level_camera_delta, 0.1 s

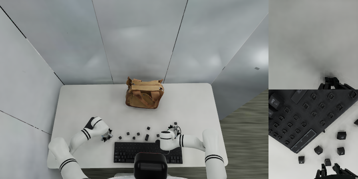R 267 1210 283, 36 86 35, -70 0 72, 27. L -188 1226 239, 0 100 0, 51 -1 86, 14. Camera 1246, -1 90 43, 100 1 0

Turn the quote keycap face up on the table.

R500500500500500500501 L509489491500496500486
